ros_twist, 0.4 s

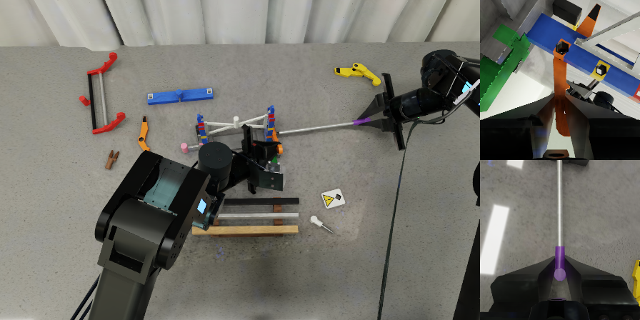R 503 -289 61, 18 54 -82, 97 5 25, 11. L 449 -73 77, 49 -83 -26, 51 3 86, 10. Camera 148 36 761, 37 -4 -93, -9 -100 0

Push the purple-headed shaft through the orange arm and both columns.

right_twist: {linear: {x: -0.004, y: 0.021, z: 0.000}, angular: {x: 0.00, y: 0.00, z: 0.00}}
right_gripper: {position: 0.000}
left_twist: {linear: {x: 0.000, y: 0.000, z: 0.000}, angular: {x: 0.01, y: 0.00, z: 0.01}}
left_gripper: {position: 0.000}
